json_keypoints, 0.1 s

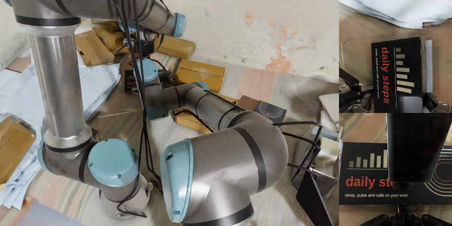R 352 588 22, 35 43 -83, 74 -67 -4, 1. L 396 639 67, -16 -11 -98, 66 73 -18, 88. Camera -117 -1 702, 49 47 -73, 69 -72 0
{"right": {"points": [310.1, 535.7, 121.4, 344.2, 594.5, 22.0, 359.5, 580.6, 21.2]}, "left": {"points": [414.6, 651.2, 184.5, 430.8, 678.0, 56.8, 360.3, 599.2, 76.6]}}

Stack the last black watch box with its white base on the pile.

{"right": {"points": [310.8, 534.9, 127.0, 345.7, 594.2, 28.1, 360.5, 580.7, 27.3]}, "left": {"points": [424.7, 662.1, 181.3, 440.4, 688.2, 53.5, 370.1, 609.8, 73.8]}}
